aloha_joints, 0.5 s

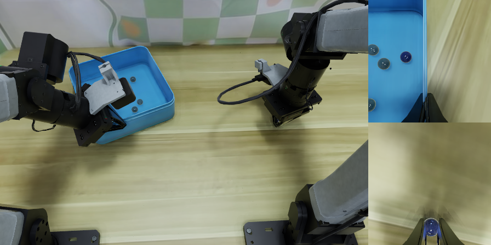R joints -3 92 51 -49 1 -24, 250 -247 16, -1 -1 -100, 35 -94 1, 13. L joints -9 72 32 -28 33 52, 230 101 56, 23 -59 -77, -93 -38 1, 3. Camera -84 1 550, 53 -5 -84, -5 -100 3
[-0.154, 1.254, 0.559, -0.484, 0.582, 0.906, 0.03, -0.060, 1.613, 0.883, -0.852, 0.017, -0.413, 0.14]

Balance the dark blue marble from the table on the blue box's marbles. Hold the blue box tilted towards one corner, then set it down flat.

[-0.047, 1.274, 0.711, -0.709, 0.822, 1.004, 0.00, 0.056, 1.498, 1.281, -1.298, 0.009, -0.399, 0.06]
